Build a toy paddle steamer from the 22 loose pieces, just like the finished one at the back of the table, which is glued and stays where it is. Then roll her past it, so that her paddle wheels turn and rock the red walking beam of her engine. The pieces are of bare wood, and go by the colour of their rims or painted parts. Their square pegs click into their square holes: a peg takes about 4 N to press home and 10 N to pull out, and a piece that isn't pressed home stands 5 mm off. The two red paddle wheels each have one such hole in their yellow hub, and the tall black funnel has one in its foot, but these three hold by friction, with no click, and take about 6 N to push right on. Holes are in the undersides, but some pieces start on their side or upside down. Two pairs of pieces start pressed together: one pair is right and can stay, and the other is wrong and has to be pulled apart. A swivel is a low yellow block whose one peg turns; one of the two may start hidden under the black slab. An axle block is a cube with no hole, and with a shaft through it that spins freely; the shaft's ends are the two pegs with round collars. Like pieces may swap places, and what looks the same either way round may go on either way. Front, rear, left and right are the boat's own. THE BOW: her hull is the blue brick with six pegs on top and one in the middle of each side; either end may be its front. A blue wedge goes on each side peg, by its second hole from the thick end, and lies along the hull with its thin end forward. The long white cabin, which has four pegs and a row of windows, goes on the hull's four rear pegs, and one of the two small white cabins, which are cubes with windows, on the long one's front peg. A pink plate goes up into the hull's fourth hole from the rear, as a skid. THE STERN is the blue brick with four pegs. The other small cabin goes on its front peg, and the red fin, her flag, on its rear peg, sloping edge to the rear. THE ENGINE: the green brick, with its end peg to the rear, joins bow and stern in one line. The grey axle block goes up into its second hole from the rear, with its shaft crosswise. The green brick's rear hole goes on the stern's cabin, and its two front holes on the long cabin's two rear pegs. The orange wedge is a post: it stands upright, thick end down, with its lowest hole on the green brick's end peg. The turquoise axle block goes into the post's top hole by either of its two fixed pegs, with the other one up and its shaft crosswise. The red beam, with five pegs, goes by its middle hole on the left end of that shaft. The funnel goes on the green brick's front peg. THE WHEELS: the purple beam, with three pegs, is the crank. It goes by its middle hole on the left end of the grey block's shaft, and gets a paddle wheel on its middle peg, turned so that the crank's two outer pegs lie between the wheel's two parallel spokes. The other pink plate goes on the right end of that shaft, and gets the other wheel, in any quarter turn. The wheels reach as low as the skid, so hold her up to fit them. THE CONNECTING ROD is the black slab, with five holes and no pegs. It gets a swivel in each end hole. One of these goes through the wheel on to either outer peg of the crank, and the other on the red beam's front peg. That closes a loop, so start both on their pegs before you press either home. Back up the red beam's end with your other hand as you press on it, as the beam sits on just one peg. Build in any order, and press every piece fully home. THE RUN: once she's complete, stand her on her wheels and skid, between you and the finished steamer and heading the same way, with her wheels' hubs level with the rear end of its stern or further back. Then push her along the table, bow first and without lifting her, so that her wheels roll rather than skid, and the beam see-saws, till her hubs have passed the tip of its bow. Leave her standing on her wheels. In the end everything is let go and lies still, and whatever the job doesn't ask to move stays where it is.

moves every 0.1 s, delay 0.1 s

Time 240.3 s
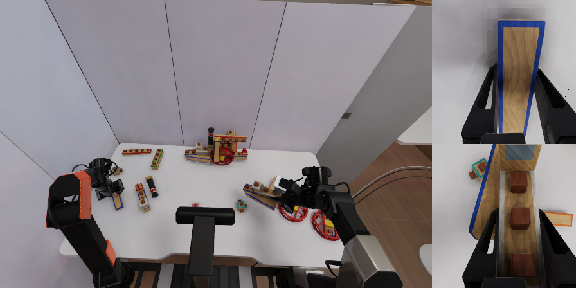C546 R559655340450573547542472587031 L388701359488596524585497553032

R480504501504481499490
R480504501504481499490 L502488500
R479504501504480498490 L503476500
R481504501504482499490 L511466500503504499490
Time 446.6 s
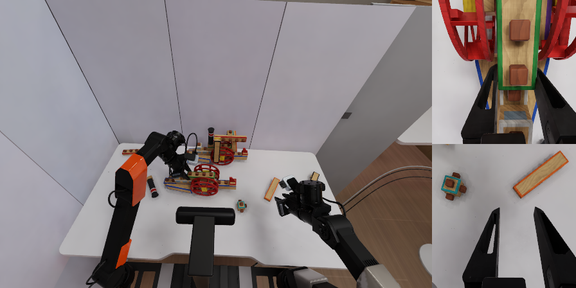C546 R569659339483570569595492531031 L477677371547588498491503400032

R518500497498503503500 L501502498
R520500498498505503500 L500501498
R515501498498504502500 L500500497
R511501498498503502500 L500501497
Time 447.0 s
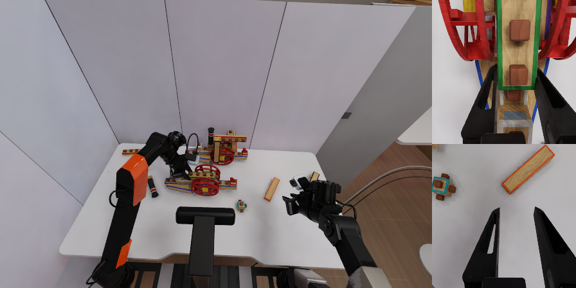C546 R576658339484570570596496526031 L478677371547588498491503400032

R509502498498502502500 L500501497
R508502498498502502500 L500500498
R507503499497502502500
R507503499497501502500
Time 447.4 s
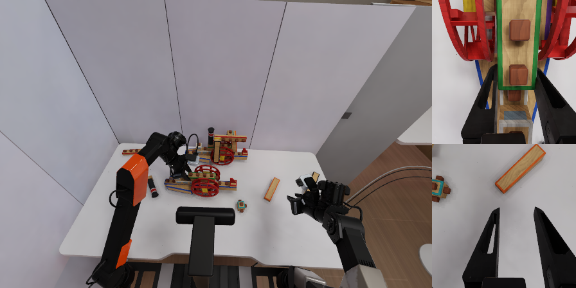C546 R580657339484569570597498524031 L478678370547588497491501400032

R507504499498501502500
R504504499
R501504498
R499504498
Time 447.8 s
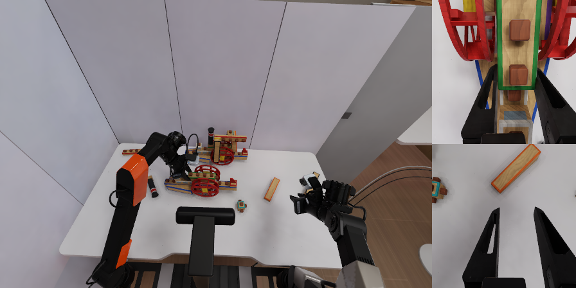C546 R582656339484569571597499523031 L478677370547588497491501400032

R499505498
R499504498
R499504499
R499503499
R499503499
R499502499
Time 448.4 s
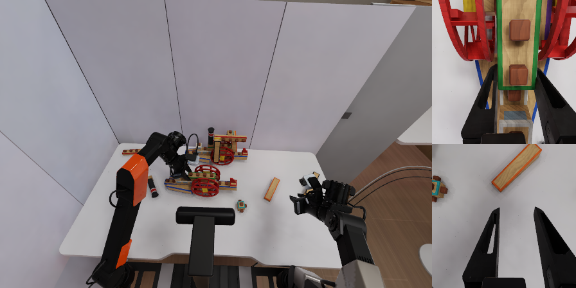C546 R582657339484570570597499523031 L478677370547588497491501400032

hold
hold
hold
L502502499500498502490
L504504499499497504490
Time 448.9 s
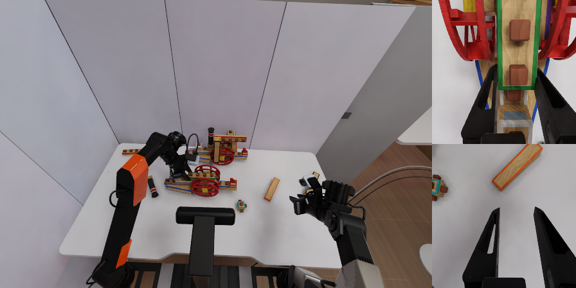C546 R582657339484570570597500523031 L478678370546589497492501400032

L505505499499497505490
L505506500499497504490
L504507501499498504490
L503506501500499503490
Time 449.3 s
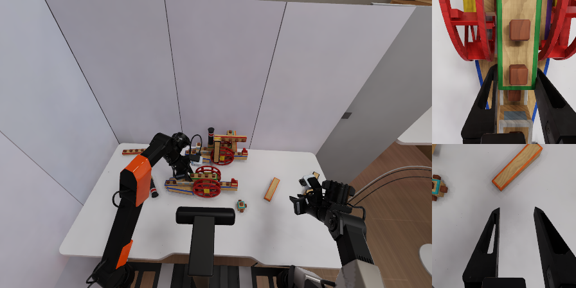C546 R582657339484570570597500523031 L479679370542591498496499400032

L503507501500500503490
L503508500500500503490
L502507501
L501506501
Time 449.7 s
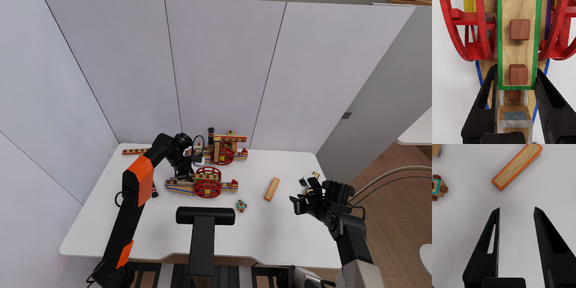C546 R582657339484570570597500523031 L481680370539592499497500400032

L500505501
L500505501
L500505501
L500505501
L500505501
L500504501
L499503501
L499503500
L500503500
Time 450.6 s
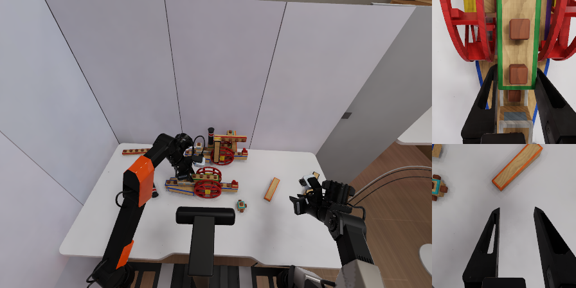C546 R582657339484570570597500523031 L481680370539592499497500400032

L500502501
L500502501
L500502500
L500503500
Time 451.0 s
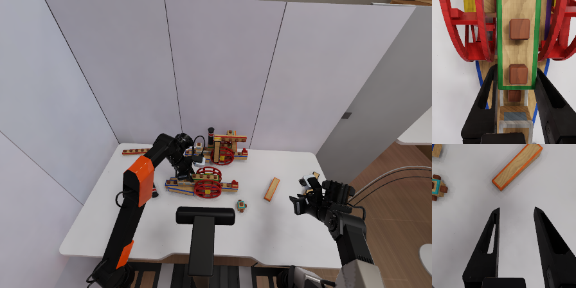C546 R582657339484570570597500523031 L481680370539592499497500400032

hold
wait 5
R498506504495504503528
R496512508489509506528
R493517511486510507517
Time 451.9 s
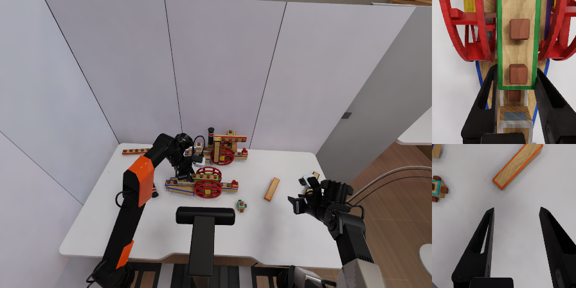C546 R581659339486573566599505516056 L481680370539592499497500400032

R492519513486510507500
R492521513486511506500
R492521513486511505500
R491521513486511504500
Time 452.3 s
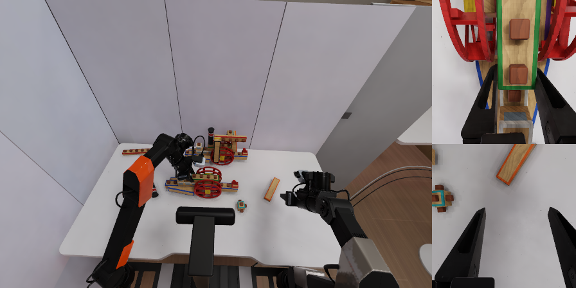C546 R578666344488583555599516497059 L481680370539592499497500400032

R491522513486512503500
R491523514486513501500
R491524514486513500500
R491524515487513499500
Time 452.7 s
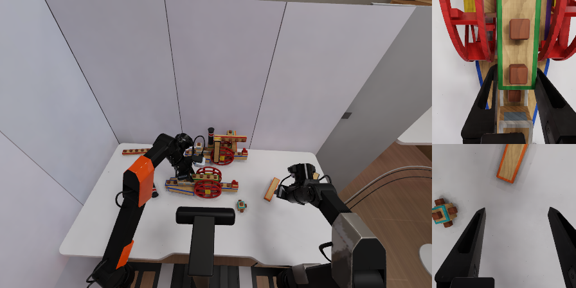C546 R575673348495590542595517475059 L481680370539592499497500400032

R491525514487514498500
R491525514488513496500
R491524513490511496500
R493520510492509496500
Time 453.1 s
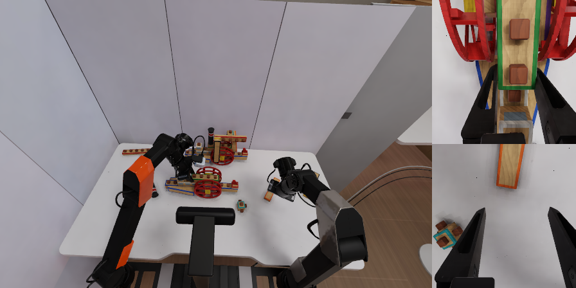C546 R572680353504595531590510457059 L481680370539592499497500400032

R496517507494506497500
R497514506497504498500
R499512505498503498500
R499510505498503498500
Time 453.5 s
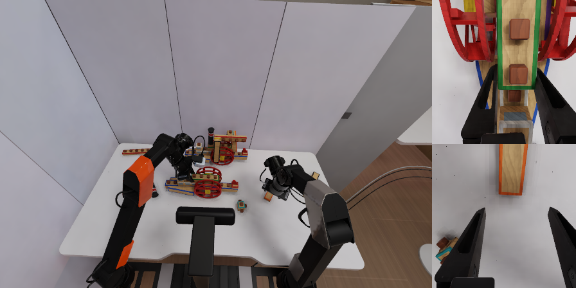C546 R571685355509596525586505449059 L481680370539592499497500400032

R499509504498503498500
R498509504498502498500
R499508504499502498500
R499507504
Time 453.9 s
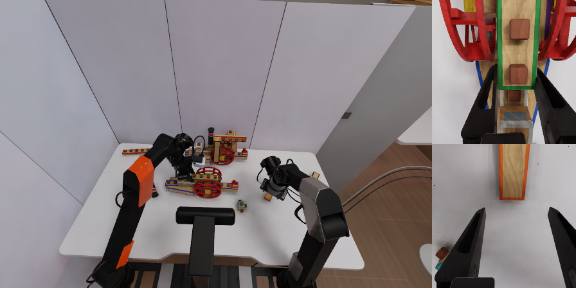C546 R570688356513597522584501446059 L481680370539592499497500400032

R499504503
R500502502
hold
hold
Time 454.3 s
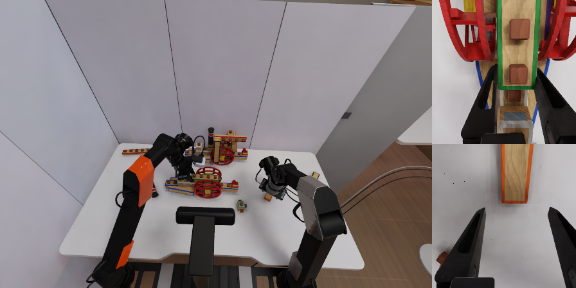C546 R570689357513597522584501446059 L481680370539592499497500400032

hold
R502509503500501500500
R504517504
R504520502498501500500
R503513501
R502510502
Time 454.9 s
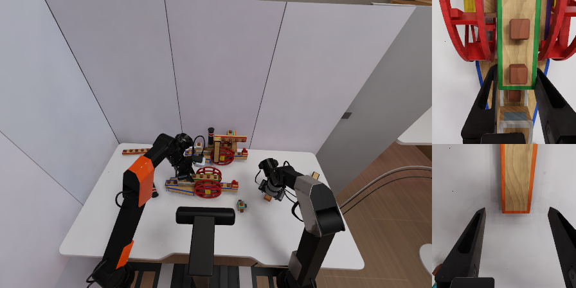C546 R571694358514597522583501445059 L481680370539592499497500400032

R502510502
R502510501
R502509501
R502508501
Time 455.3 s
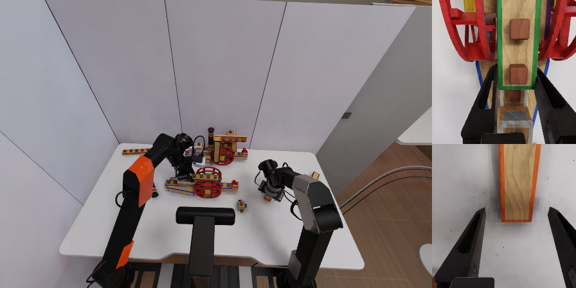C546 R571698359514597522583500444059 L481680370539592499497500400032

R502507501
R501507501
R501507501
R501505500499500500460
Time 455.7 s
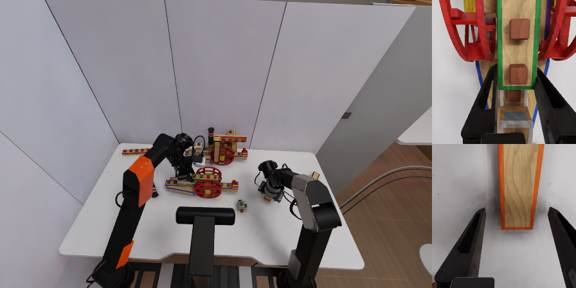C546 R572700360514597522583500444059 L481680370539592499497500400032

R501503500499500500460
R500501500500500501460
R500501500500500501470
R500500500500500500470
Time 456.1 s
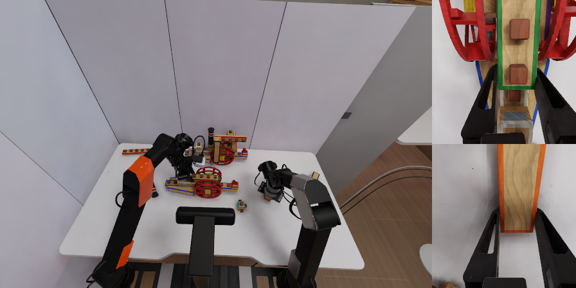C546 R572701360514597521583500444031 L481680370540592499497500400032

R500500500500500500470
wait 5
R500488500500499500490
R499475500499498500490
R495466500499491500490
R491463500499484500490
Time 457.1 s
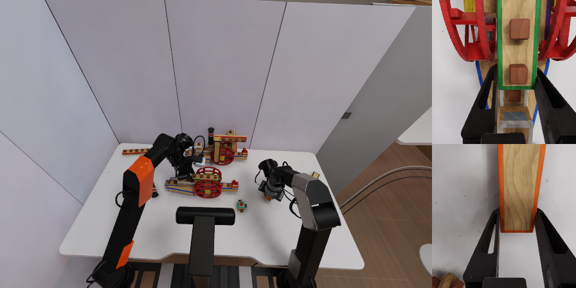C546 R571696359514597519585498447031 L481680370540592499497500400032

R488469498499481500490
R487475497498480501490
R487480496498480501490
R489481497498481500490
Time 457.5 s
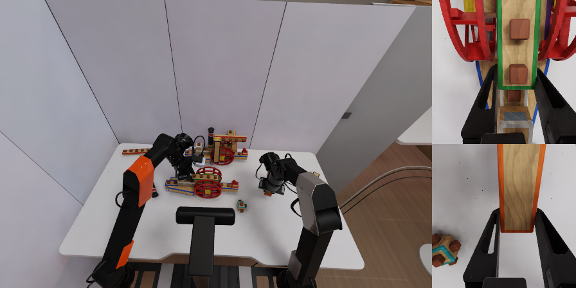C546 R568686359508598518596497472031 L481680370540592499497500400032

R488483496499481500490
R488485496499481500490
R489488494498480500490
R490488495498480501490
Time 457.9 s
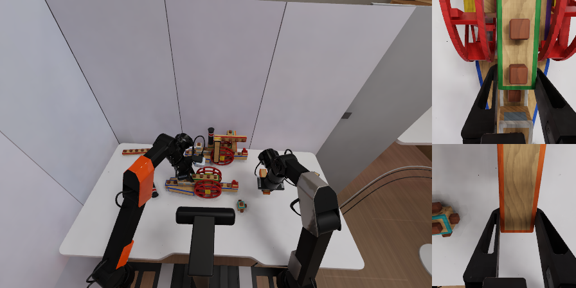C546 R563681357503599517600497500031 L481680370540592499497500400032

R491490495499481501490
R491491495499481500490
R492493493499480500490
R492494493499480501490
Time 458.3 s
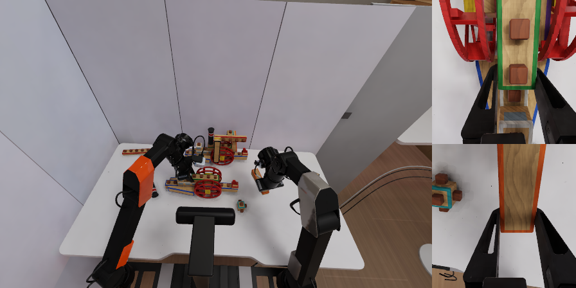C546 R560678355497599514595498532031 L481680370540592499497500400032

R494496491499481501490
R495497491500481501490
R497498490500481501490
R498499489500481501490
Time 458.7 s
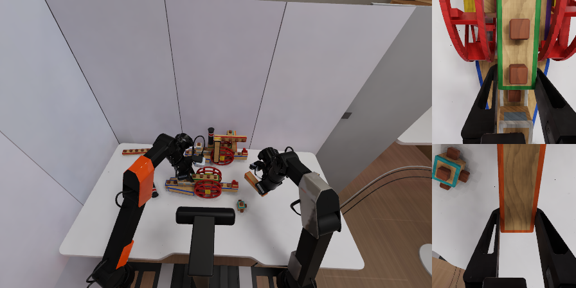C546 R558678353493599511584500554031 L481680370540592499497500400032

R499501489500481502490
R499502489501481502490
R501504489501481502490
R501504489501481502490
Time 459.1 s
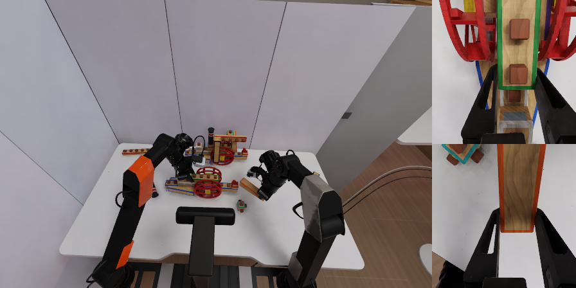C546 R557679349488599508565502576031 L481680370540592499497500400032

R500505490501482502490
R499505490502481502490
R495505492502481502490
R492505494502481503490
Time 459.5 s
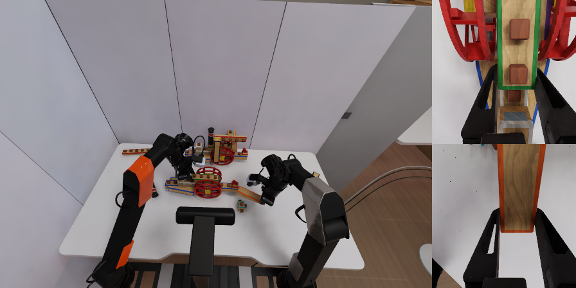C546 R556682345483598505541503591031 L481680370540592499497500400032

R485503498502481503490
R481502500502481502490
R471500506502481502490
R468499510501483502490
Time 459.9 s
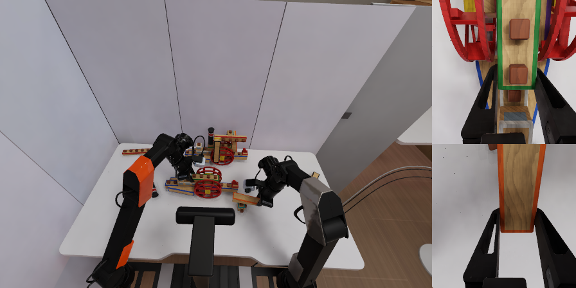C546 R551683345479598503516500599031 L481680370540592499497500400032

R474500509500488502490
R480503507499492501490
R482504505499493500490
R482504504500493501490
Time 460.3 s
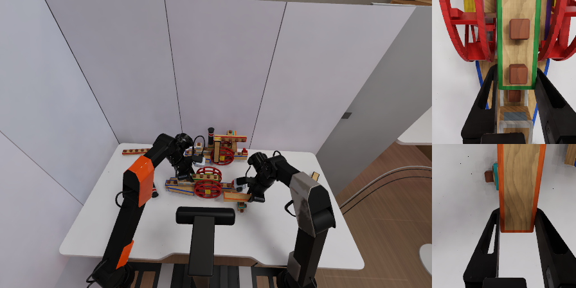C546 R542683349476597501500499600031 L481680370540592499497500400032

R486504504500495501490
R490503503500497500490
R493504502
R496506500
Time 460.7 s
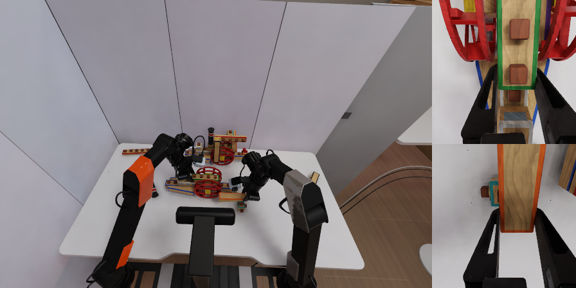C546 R537684350475597499494499600031 L481680370540592499497500400032

R498507500500499500490
R498508500
R497508500
R498505499
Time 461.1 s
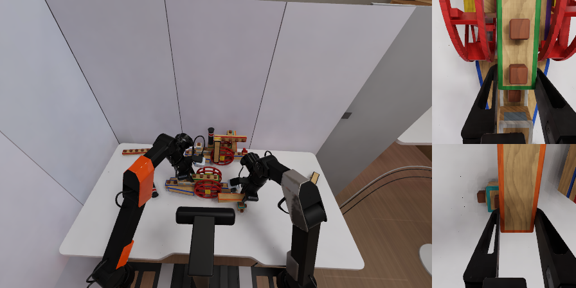C546 R536687351475597500494499600031 L481680370540592499497500400032

R499502498
hold
hold
hold
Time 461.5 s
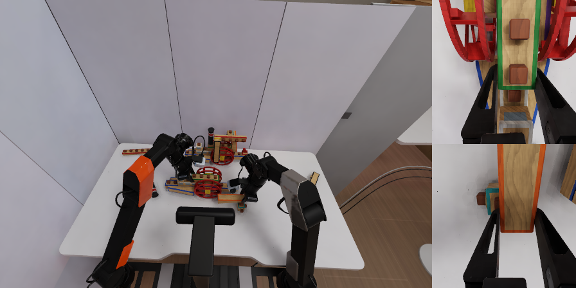C546 R536688351475597499494499600031 L481680370540592499497500400032

hold
R500495493500498501490
R501491486501498502490
R501495488
R500499494501500500490
R499504499
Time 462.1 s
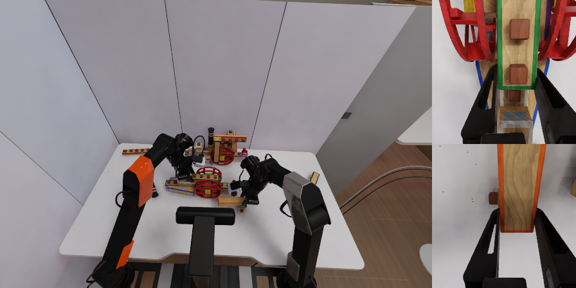C546 R536687347474597499492499600031 L481680370540592499497500400032

R499506500
R500504500
R501502500
hold
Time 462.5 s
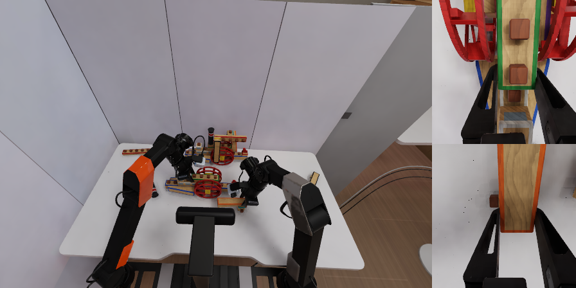C546 R536688347474597499491499600031 L481680370540592499497500400032

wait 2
R500502500500501499490
R500504500
R499504499
R500504499
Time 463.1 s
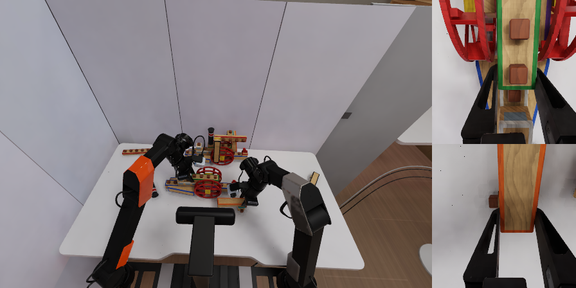C546 R536689347474597499492499600031 L481680370540592499497500400032

R500504500
R500505500
R500505500
R501506500
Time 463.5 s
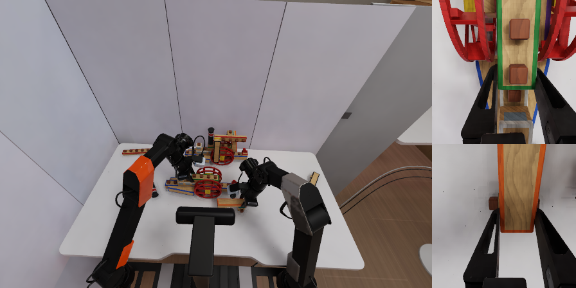C546 R536690347474597499492499600031 L481680370540592499497500400032

R501504500
R501502500
hold
hold
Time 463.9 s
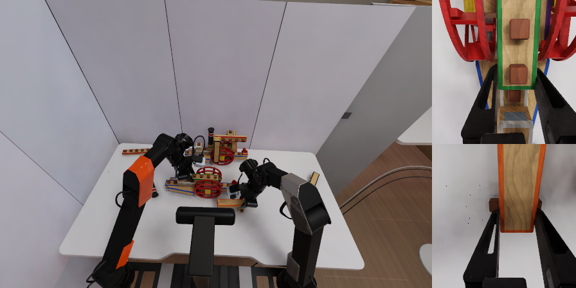C546 R536691347474597499492499600031 L481680370540592499497500400032

R501504499499500499490
R502507498498500498490
R503509497498500498490
R504511497497500498490
R504512496497500497490
R504513495497500497490
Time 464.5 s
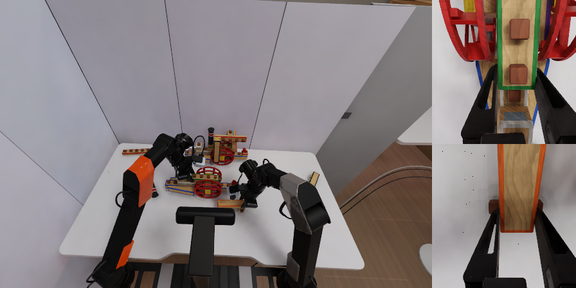C546 R536693347475597499492499600031 L481680370540592499497500400032

R504513495497500497490
R505512496497500497490
R505512496496500497490
R504512496496500497490
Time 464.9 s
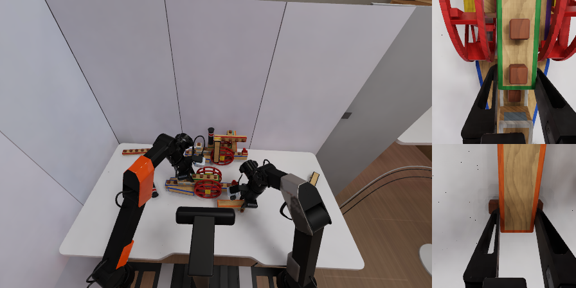C546 R536693346474597500492498600031 L481680370540592499497500400032

R504512495496500497490
R504512495496500497490
R502509497497500498490
R501506498498500499490
R499503500499500500490
R498501501
R498501501
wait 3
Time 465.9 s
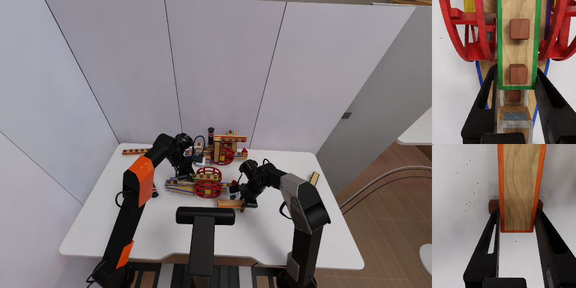C546 R536693347475597499492499600031 L481680370540592499497500400032

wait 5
R500501500501500498490
R500500500501500495490
R500500500501500492490
R500501500501500491490
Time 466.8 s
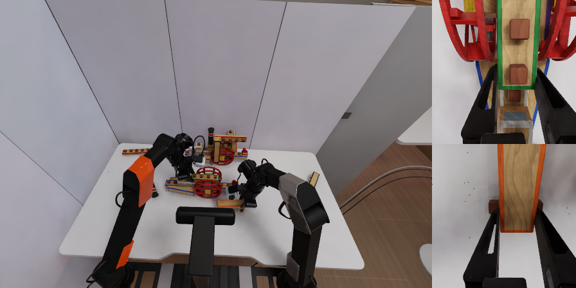C546 R535693347478598499492499600031 L481680370540592499497500400032

R501501500501500491490
R502501500501500491490
R502501500500500491490
R502501500500500491490
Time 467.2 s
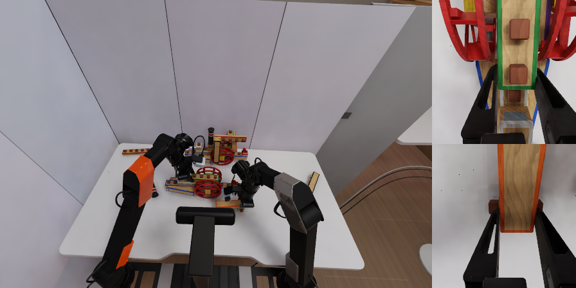C546 R534692347489599501491498600031 L481680370540592499497500400032

R503501500501500491490
R504501500501500491490
R504501500500500490490
R504501499500500490490
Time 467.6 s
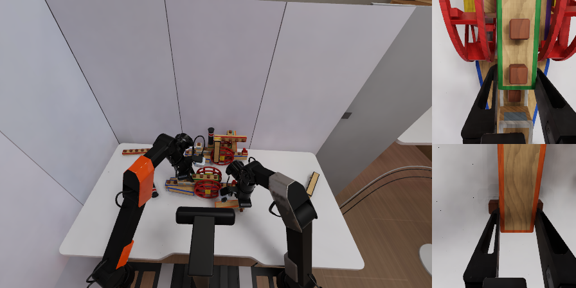C546 R534692347499600503491497600031 L481680370540592499497500400032

R503501499500500494490
R504501499499500497490
R504501498
R504501498
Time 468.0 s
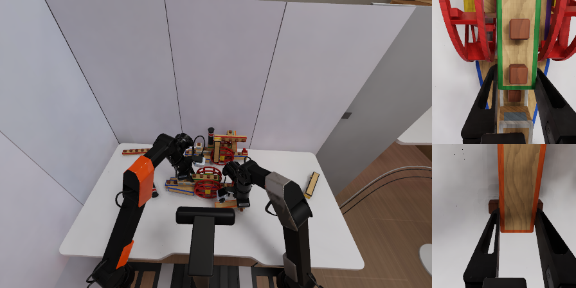C546 R534692347503600503491497600031 L481680370540592499497500400032

R504501498
R504501498
R504501499
R504501499
R504501499
R504501499
R503501499
R503501499
R503501499
R503501499
R503501499
R502500499 L499502499
R500499500500500500490 L499503498
R500499500500500500524 L499503498499500500514
R500499500500500500524 L499503499499500501508
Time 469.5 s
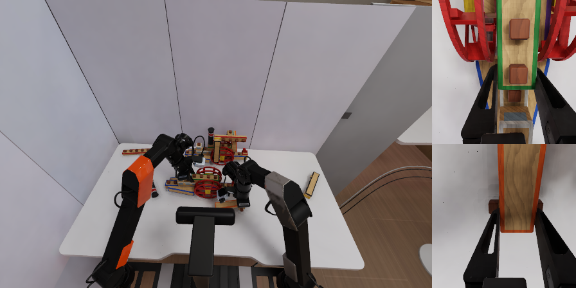C546 R534692347504600503491498600033 L481680370540592499497501400032

R500499500500500501520 L499503499499500501507
R497497500 L498499496
R497495501 L498495496
R496494501 L499494497
